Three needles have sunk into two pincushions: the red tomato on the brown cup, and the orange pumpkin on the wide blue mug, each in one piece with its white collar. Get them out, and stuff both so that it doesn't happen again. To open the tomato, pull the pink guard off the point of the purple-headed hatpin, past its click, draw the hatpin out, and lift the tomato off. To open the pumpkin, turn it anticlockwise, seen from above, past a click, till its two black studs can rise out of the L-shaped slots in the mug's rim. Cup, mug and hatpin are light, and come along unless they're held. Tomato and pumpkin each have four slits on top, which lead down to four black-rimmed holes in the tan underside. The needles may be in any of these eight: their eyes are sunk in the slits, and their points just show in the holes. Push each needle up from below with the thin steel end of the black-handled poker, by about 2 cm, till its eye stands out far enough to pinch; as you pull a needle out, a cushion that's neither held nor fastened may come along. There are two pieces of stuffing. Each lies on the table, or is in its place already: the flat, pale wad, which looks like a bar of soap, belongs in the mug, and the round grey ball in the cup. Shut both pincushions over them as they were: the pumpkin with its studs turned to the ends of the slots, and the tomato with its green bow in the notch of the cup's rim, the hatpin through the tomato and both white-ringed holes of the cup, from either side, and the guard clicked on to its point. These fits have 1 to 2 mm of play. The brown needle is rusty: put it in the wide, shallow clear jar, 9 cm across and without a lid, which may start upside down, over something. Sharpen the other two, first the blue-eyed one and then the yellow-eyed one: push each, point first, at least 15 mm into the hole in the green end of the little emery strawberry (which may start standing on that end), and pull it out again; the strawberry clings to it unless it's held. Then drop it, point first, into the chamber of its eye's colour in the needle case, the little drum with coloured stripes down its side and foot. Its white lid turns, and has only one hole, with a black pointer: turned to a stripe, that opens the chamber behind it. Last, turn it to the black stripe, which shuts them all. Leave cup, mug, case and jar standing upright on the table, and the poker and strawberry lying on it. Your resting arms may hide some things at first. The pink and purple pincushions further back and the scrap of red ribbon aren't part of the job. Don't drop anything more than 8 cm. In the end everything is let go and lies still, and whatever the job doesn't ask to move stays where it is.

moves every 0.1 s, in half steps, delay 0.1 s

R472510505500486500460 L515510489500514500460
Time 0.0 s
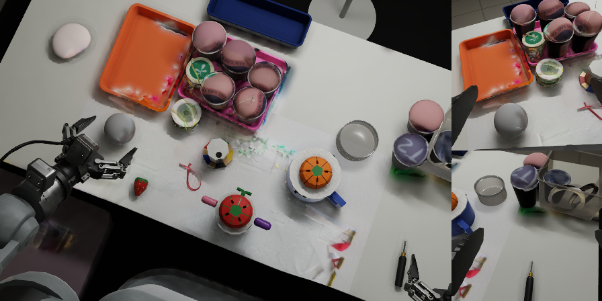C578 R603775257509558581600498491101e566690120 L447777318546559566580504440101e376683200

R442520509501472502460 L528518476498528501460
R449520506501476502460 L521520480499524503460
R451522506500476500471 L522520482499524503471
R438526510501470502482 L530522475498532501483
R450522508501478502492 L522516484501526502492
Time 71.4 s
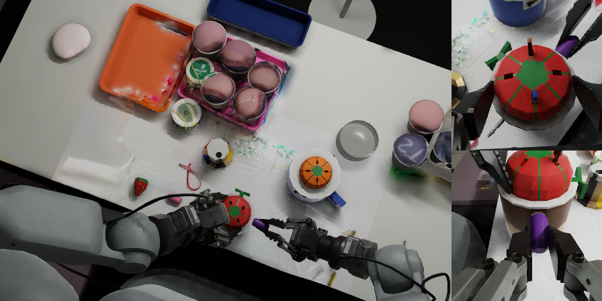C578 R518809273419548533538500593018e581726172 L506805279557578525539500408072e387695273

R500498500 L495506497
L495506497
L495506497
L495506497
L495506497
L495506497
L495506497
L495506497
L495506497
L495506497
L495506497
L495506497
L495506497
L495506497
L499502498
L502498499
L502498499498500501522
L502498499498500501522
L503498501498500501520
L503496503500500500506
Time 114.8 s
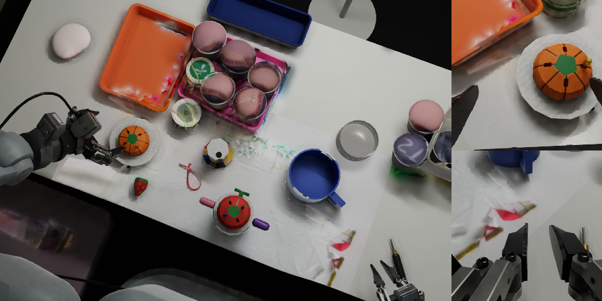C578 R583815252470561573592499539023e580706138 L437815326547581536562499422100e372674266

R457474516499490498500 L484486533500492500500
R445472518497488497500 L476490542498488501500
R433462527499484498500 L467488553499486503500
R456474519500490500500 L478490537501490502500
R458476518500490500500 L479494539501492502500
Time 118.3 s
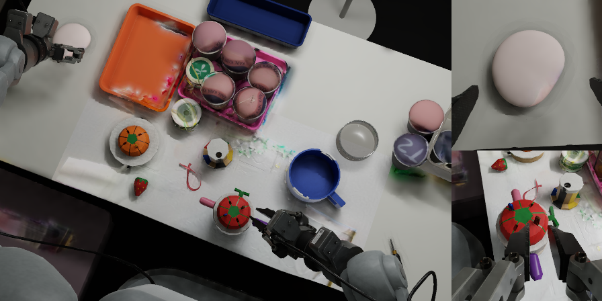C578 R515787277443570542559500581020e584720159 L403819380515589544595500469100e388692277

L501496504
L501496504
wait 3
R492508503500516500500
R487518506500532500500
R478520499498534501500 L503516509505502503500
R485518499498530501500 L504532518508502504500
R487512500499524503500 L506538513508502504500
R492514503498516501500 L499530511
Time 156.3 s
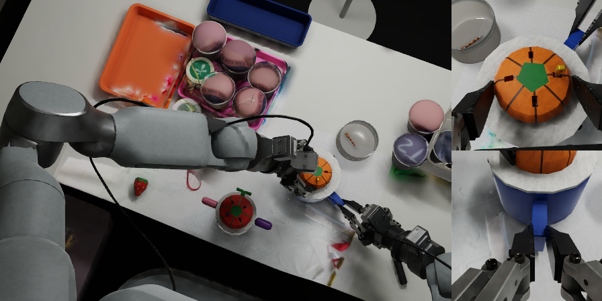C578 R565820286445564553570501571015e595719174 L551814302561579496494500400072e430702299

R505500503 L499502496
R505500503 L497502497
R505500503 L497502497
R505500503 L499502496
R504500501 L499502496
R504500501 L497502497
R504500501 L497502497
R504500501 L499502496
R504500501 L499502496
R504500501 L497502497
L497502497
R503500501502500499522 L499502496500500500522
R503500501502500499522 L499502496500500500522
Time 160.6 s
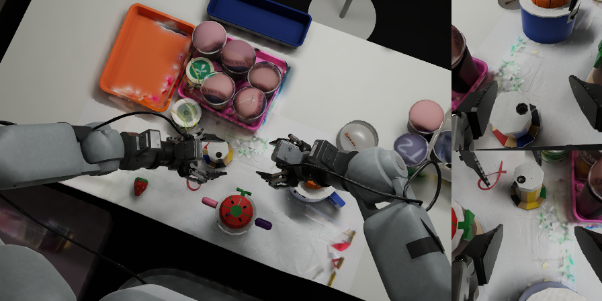C578 R518799308445580524538498593070e590724205 L499807310578562508510501400069e389689281

R456508515497490497500 L451522510500494494500
R463514508497492497500 L472524509500496494500
R468520506497492497500 L484528509502494493500
R466518505497492497500 L487530504500494494500
R474514504497494497500 L487524506501496496500e508530480
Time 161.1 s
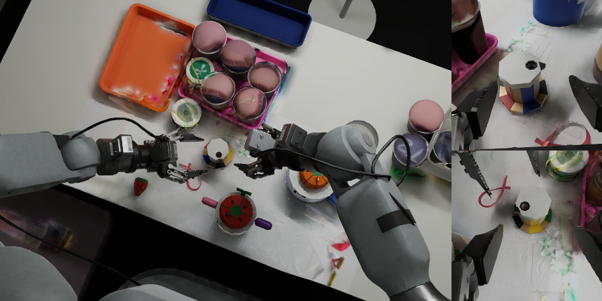C578 R508802312445582519531499595070e584726216 L490814311581557513516500401069e389693278

R477510501497494499500 L492518507501498496500e506526479
R481510500 L496512508501496496500
R483510499497496499500 L496512508
R483508499 L497510505501498496500
R483506499499494498500 L497508505
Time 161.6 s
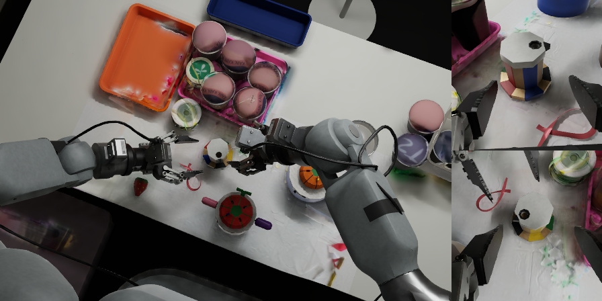C578 R504805314446583516528500596070e581726220 L487819312583554515518500402069e391698275

R483508499 L495512504501498496500
R485504499 L500506506e502518480
R492502496 Le498512482
R495500497e506494506 L504496505
R494498496e506494506 L503496503
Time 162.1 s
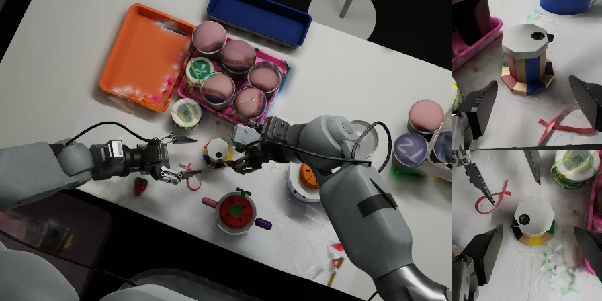C578 R502806314446583515527500596070e579726222 L486821313583553516519499402069e392702273

R496500495 L504496501
R496500495 L505496503
R494500496 L505496503
R494500496 L505496503
R494498496 L504496501
R494498494 L505496503
R494498496 L504496501
R494498496 L503496501
R496500495 L503496501
R496500495 L503498501
R496500495 L503498501
R487516498 L518508504
R479528501 L532514508
R478526499 L534512508
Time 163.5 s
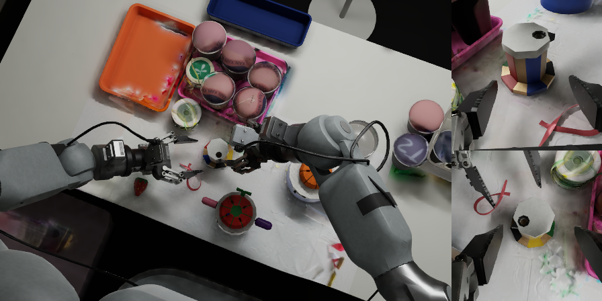C578 R501808315446583515526499597070e579725223 L488822313583553516519499402069e393703272

R487524498 L525510511
R487522500 L520510510e513520489
R487520500e497496516 L520508510e510520486
R489516499e501494515 L516506509
R494512500 L513506506
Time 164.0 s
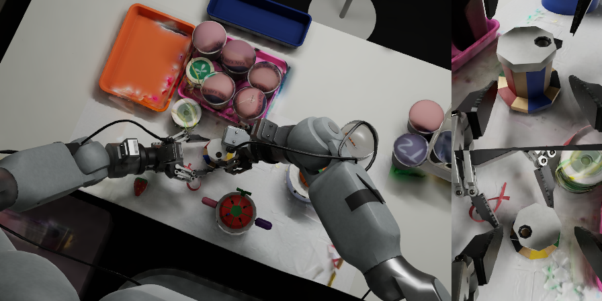C578 R497813315446583515526500596070e576726226 L493825315584552516519500402069e398708271

R494510500 L511504503
R489510499 L514504504
R490512501 L515504506
R491508499e502494512 L513502506e505512490
R496502499500500500460e508494510 L506500504502500499460e501508489
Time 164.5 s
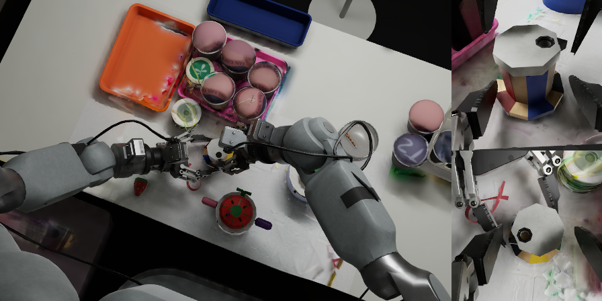C578 R496816316446583515526500596070e575726227 L496827315584552516519499402069e400710271

R502500499499498498460 L501498504500498500460
R499500498500498500460 L501498502500500500460
R500500500500500500460 L504498499500502500460
R498500501500500500460 L504498499500502500460
R498500501500500500460 L504498499500500500460
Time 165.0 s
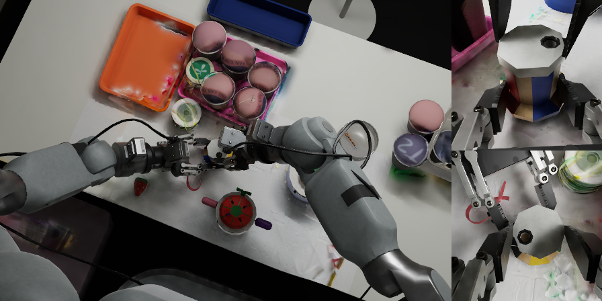C578 R496816315446583514526500597052e576725228 L496827316583553517520500402046e400710270

hold
L504498499
L504498499
L503498497
L501498497
hold
L503498497
L503498497
L503498497
L503498497
L503498497
L504498499
L504498499
R500500500500516500490 L504498499499492498490
R500500500500532500490 L504498499499482498490
R499500496499536503490 L504498494499478498490
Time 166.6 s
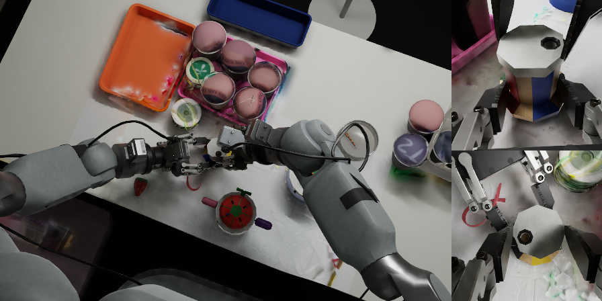C578 R496816316447583517530500595052e575725227 L496827316583553519522500403046e400710270

R499500496499536503490 L504498492500478500490
R501500496500536500490 L504498492500478500490
R501500496500536500490 L504498492499480498490e490510463
R501500497501536502490 L504498494499480498490e494512462
R501500497501538502490e469516451 L505498496499476498490
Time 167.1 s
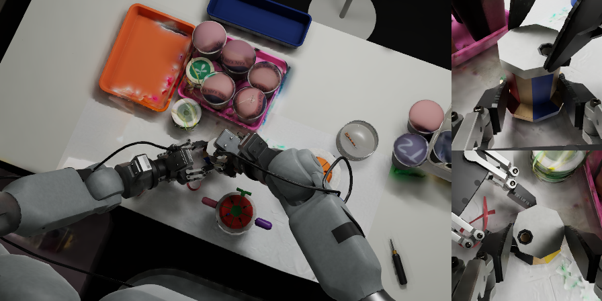C578 R496816316457583535562500578052e569732211 L496827316576553537543501410046e396712263

R502500499498538501490e466514454 L507498496497476499490
R501500497498536501490 L506498494497478499490
R501500497500522500490 L507498496499488498490
R501500497501506502490 L506498494
L508498497
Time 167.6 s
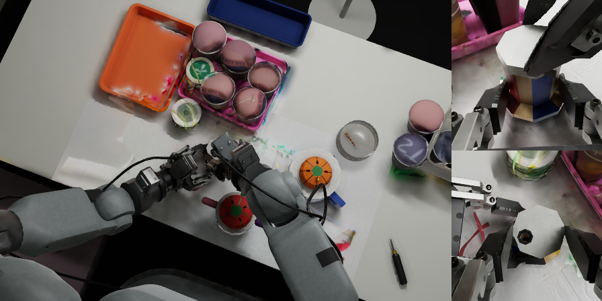C578 R496816316467583545581500559052e561735201 L496827316569553549558501418046e396713257

L506498498
L506498498
L506498498
L506498498
L506498498
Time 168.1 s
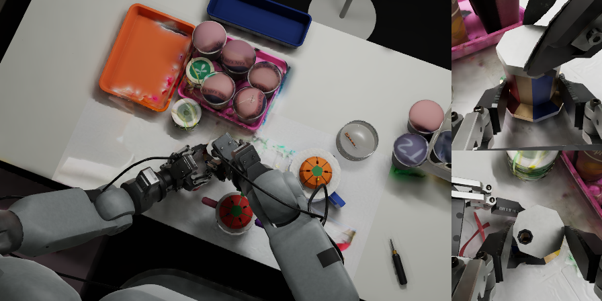C578 R496816316466583545581500559052e561735201 L496827316569553549558500418046e396714257

L506498498
L506498498
L506498498
L504498499
L504498499
L504498499
L504498499
L504498499
L504498499
L503498497
L503498497
hold
R500500500500500500522 L504498499500500500515
R500500500500500500522 L504498499500500500515
R500500500499500498519 L500500500500500500513
R500500500499500498506 L480510509
L476512510
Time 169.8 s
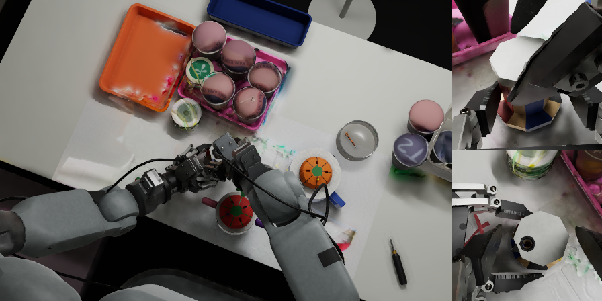C578 R496816316466583545581501559072e561735201 L500825314571551548557499418060e396714257

L476512510
L476512510
R506480492502498499500 L466492499499494504500
R511460484502496499500 L458470482497492505500
R516454473501482504500 L458470474493490504495
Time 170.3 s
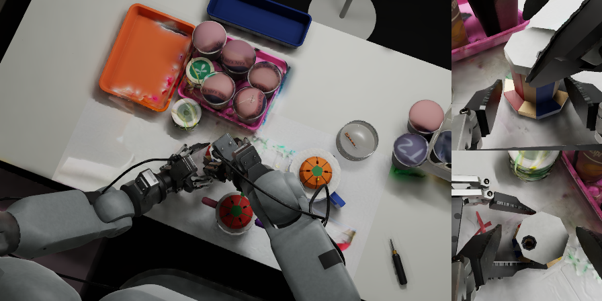C578 R497814315466583545579500561072e562735200 L494825314568553550559500419060e394712256

R515454468498474507500e538494487 L464476474491486505495
R528458472503468503460e565486499 L463480477491484505500
R522460470506466506460 L464480474491484505500
R523464463504464505460 L461486477492484507500
R521466461504466505477 L462488475492486507500
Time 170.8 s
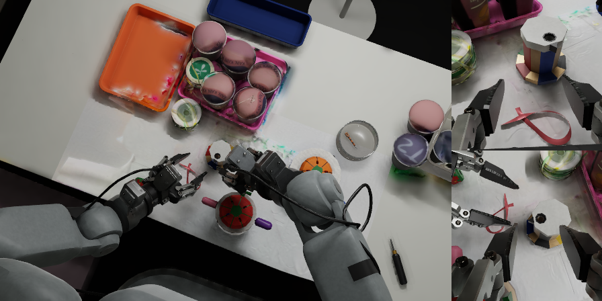C578 R500804306451580534560503580037e573732196 L484820308558560554569498428056e385704253

R519464462504466505489 L460488475491486505500
R518468458504464505500 L458488476491484505500
R518468460504464505500 L457492478492484507500e479480480
R520472458504466505500 L458492476492484507500e480480479
R520472458504466505500 L457492478492484507500
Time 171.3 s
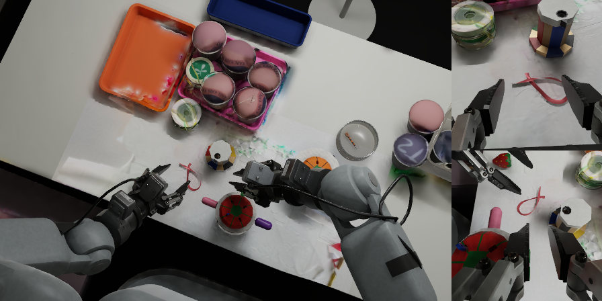C578 R505795294438576518531503595021e588726199 L473818302547568556578497438056e379698250

R519472456502466506500 L458492476492484507500
R516476461501470504500 L449492473490480508500
R515482468503474503500 L444494470488480508500
R510486472501480504500 L449494473490482508500
R507492483501488502500 L470496485493488504500
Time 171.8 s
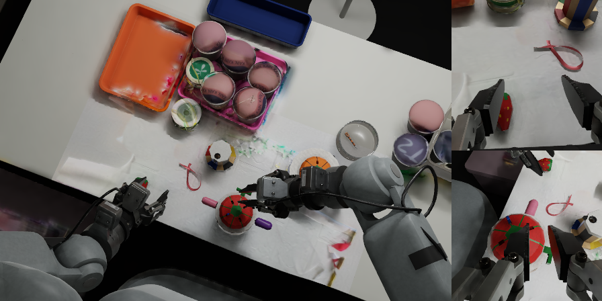C578 R508789284431573502504501600021e595721201 L460817295533576557588498452056e375692248

R503496484501490502500 L475500489495490504500
R501498483501488502500 L471504495496490506500
R501500485501490502500 L472506492495492504500
R501498489500492500500e518486515 L477504495497492503500
R500498487500492500500e522482516 L480502496497492503500
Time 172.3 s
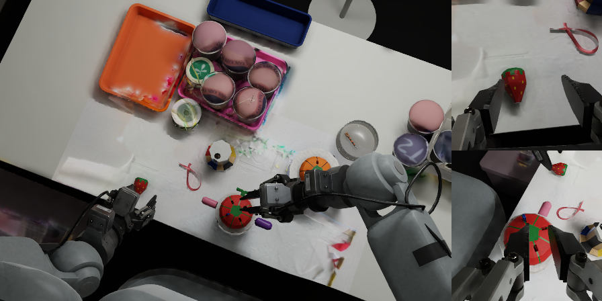C578 R508788281430571496495500600021e597720203 L454817292526579555591498460056e374690247

R503500491500492500500 L486502496497494503500
R501500491 L485500499497496503500
R501500491501496502500 L483502499499496503500
R501498489501494502500 L483502499499494503500e496498489
R501500491e516486511 L487502498
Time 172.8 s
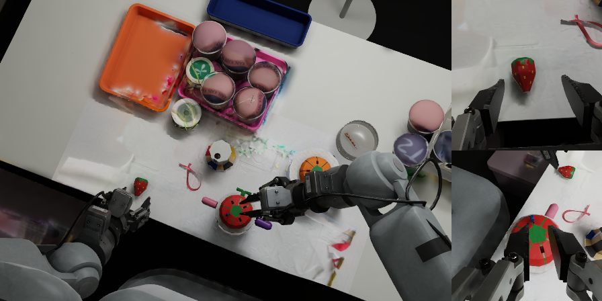C578 R508788278430571492489500599021e600718205 L450818290521582554594499465056e373689247

Re515486512 L494500500
R504502499
hold
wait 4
R487514498 L504516513500496500500
R478526497 L507530521500494500500
